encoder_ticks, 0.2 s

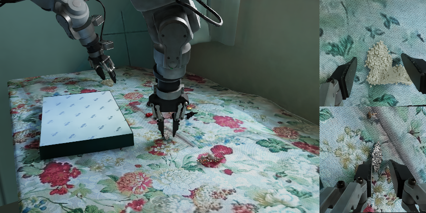R joints 42 68 -119 79 93 -22 -20, 546 -114 14, 12 23 -96, 90 -44 0, 25. L joints -28 -32 94 -89 -138 9 -43, 555 413 13, 38 18 -91, 43 -90 0, 58. Camera 219 -740 367, 41 84 -37, 90 -44 0
2531,2817,696,2952,3111,1800,1818,25,1725,1688,3120,1035,473,2146,1563,58

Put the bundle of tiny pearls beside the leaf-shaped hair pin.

2531,2817,696,2952,3111,1800,1818,27,1731,1684,3120,1039,471,2139,1563,52
